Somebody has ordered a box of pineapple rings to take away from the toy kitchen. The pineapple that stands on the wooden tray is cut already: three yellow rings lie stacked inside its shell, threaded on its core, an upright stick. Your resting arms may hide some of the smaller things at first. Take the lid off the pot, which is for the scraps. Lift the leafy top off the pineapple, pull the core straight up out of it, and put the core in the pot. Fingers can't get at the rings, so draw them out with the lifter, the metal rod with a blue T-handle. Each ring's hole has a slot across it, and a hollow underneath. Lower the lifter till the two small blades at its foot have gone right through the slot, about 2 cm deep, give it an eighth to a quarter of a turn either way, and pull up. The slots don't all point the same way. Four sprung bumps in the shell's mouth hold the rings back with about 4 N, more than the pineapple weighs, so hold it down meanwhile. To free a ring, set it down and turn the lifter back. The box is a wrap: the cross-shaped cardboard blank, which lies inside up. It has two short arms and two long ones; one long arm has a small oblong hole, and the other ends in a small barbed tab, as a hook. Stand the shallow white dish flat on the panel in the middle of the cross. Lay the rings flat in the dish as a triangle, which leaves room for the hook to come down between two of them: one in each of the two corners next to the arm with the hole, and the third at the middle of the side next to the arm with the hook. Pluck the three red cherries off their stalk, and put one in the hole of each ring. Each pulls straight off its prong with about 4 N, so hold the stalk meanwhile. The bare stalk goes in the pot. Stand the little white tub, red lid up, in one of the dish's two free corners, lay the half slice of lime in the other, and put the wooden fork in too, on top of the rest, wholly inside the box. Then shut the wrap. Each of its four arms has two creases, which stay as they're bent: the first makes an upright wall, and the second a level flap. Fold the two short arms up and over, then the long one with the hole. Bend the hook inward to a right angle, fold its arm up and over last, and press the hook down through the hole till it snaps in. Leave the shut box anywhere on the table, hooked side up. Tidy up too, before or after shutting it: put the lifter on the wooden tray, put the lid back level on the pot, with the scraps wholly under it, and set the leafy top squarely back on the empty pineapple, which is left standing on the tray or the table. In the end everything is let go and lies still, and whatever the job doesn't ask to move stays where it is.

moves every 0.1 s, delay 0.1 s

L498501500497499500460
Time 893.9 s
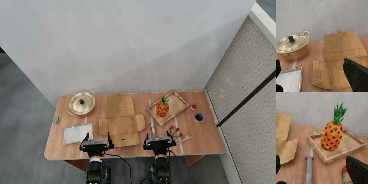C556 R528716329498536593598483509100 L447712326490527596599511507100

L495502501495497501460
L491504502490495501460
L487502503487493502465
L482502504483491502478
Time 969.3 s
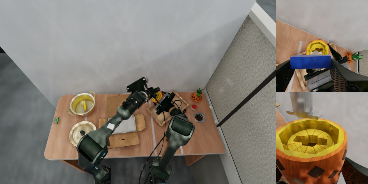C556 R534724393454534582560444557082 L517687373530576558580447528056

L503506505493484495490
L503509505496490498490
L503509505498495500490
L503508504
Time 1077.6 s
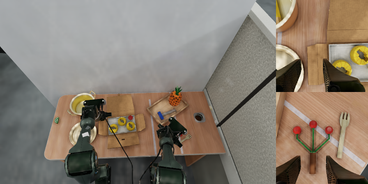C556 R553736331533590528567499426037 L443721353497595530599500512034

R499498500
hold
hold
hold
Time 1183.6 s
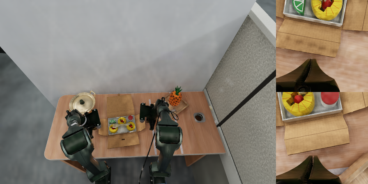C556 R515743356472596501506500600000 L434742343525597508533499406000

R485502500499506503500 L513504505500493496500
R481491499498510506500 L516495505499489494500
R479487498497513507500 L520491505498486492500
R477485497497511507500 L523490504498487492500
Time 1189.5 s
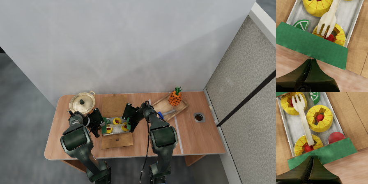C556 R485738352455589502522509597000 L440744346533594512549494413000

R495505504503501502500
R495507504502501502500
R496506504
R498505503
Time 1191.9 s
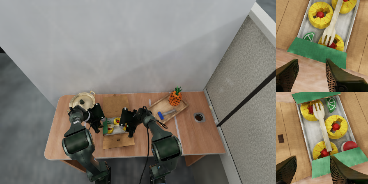C556 R483733342459591506511499599049 L443734351533594512543497410048

R504491469509490492500 L508485539510506509500
R503491469510490492500 L508487543511506509500
R504490470510490492500 L508487546512506510500
R503490473510491493500 L506487545512505509500
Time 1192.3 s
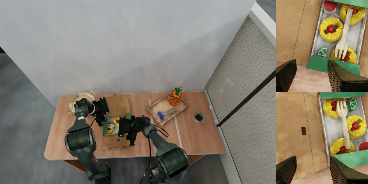C556 R484731330466594509497490599049 L448730362528595516533506406049

R503491477509493494500 L507486546513505509500
R503492481508494495500 L507486547513505509500
R503493485507495496500 L507486546513505509500
R503494492505497497500 L507485545512505509500
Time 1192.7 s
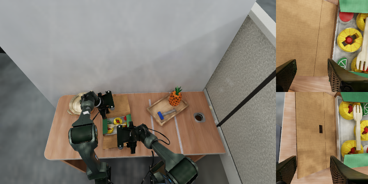C556 R485729322471595514488482598049 L453728375523595523524517405049

R502496497503499498500 L505486541511504508500
R502496499 L504486537511503507500
R502496500 L502488532510502506500
R502496500 L499489527509501505500
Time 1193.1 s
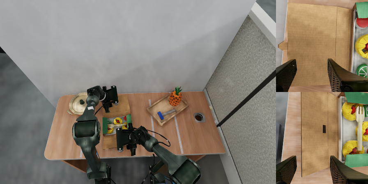C556 R485729321472595515487481597049 L456726383519594527517524404049

R502496500 L498489524508501504500
R501497500 L497489522508500504500
R500498500 L498489521508500503500
L498489519507500503500
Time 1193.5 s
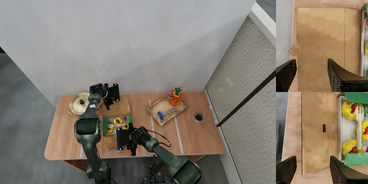C556 R486728321473595516487480597049 L458725388517594530514528405049

L497489519507500503500
L497489519507500503500
L497490518507500503500
L496491515506499503500
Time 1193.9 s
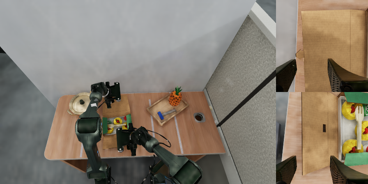C556 R486728321473595516487480597049 L459724391516594531511530405049

L495491513506499502500
L494491511506498502500
L494491511506498502500
L494491511506498502500
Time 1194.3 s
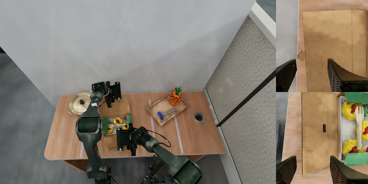C556 R486728321473595516487480597049 L459724391516594531511530405049

L494491511506498501500
L495492509505499501500
L496493506503499501500
L498495504
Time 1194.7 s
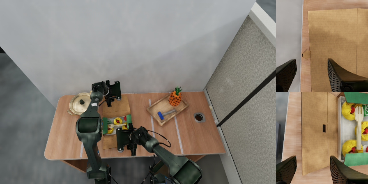C556 R486728321472595516487480597049 L458723393515593535511533406049

L498497502
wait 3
L502505502
L503511505
L503515507
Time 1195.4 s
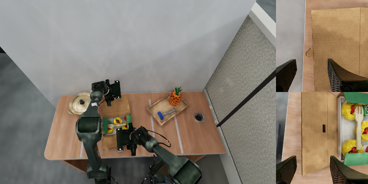C556 R486728321472595516487480597049 L457723395514592536512535407049

L502518508500499499500
L503516506
L504514505
L505514504
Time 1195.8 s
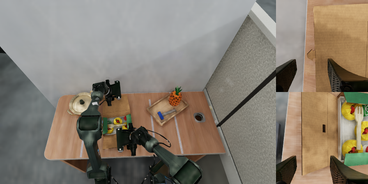C556 R486728321472595516487480597049 L457726397513592537512536408049

L505514503498499499500
L505514503
L505511503
L504507502
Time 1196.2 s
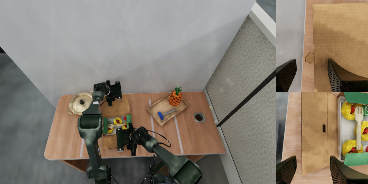C556 R486728321472595516487480597049 L458730398513592537513535407049

L503505501
L503504501500500500460
L503504500500500500460
L503504500500500500465
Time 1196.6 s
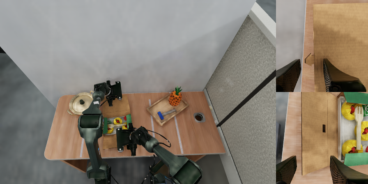C556 R486728321472595516487480597049 L458730399513592537514536408017

L501504499499500500483
L501504498
L500504498
L500504498
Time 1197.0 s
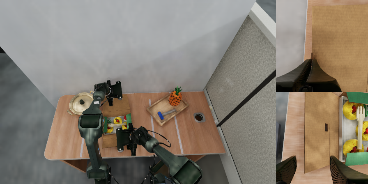C556 R486728321472595516487480597049 L458730399513592538514536408002

L500503498
L501503498503500500498
L500503498508500501498
L500503499512501501498
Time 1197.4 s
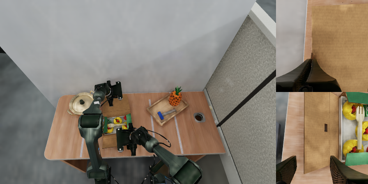C556 R486728321472595516487480597049 L458732399512591540514538409002

L501499499514501502498
L501496501510501501498
L501494501506501500498
L501494501503501500498
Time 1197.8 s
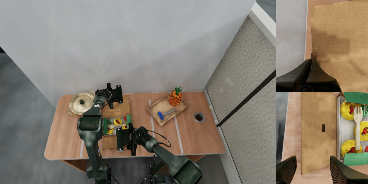C556 R486728321472595516487480597049 L458734398511587548513547413002

L501493501
L501493501
L501493501
L501493501
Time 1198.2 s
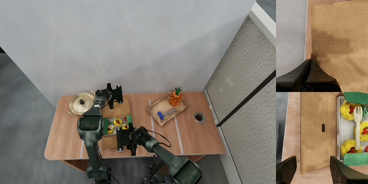C556 R486728321472595516487480597049 L458733398511587549512548413002

L500494501
L500496501
L500497502
L500498502
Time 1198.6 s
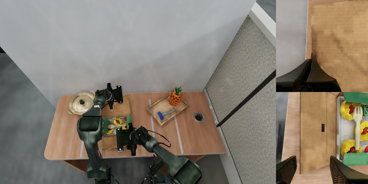C556 R486728321472595516487480597049 L459732398511586549512548413002

L500498502
L500498502
L500498502
L500498502
L500498502
L500498501
L500499501
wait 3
R501511500
R502522500
R502527503
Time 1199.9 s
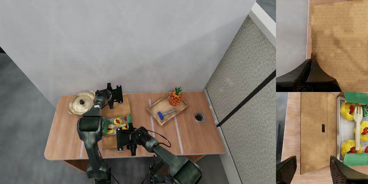C556 R486730321472595517487479597049 L459732398511586550512549413002

R502528505
R500515510
R499504513
R498492517501501501500
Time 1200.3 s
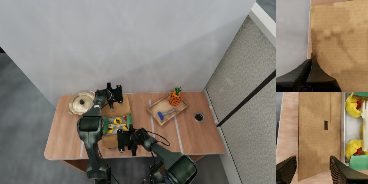C556 R486736323473595516486480597050 L459732399511585551512549414002

R497484520 L500501498
R496479526502501502500 L500503497
R496477531 L500505496
R496479536503500501500 L500505496
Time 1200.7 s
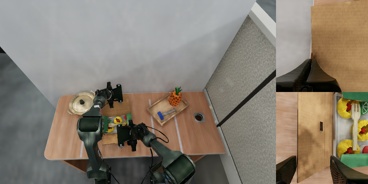C556 R485729330472594517486478597050 L458731400511585552512551415002

R497482538 L500505496
R498488540502500501490 L500505496
R499493542502501501490 L500504496
R500504539501501500489 L500504497
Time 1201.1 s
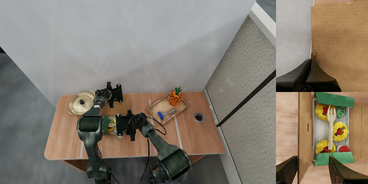C556 R484723343471593521486475596041 L458731400511585552512551415002

R499513536500501500494 L500504497
R498519531500500500492 L500504497
R497521528501500501494 L500503497
R498517521 L500503497
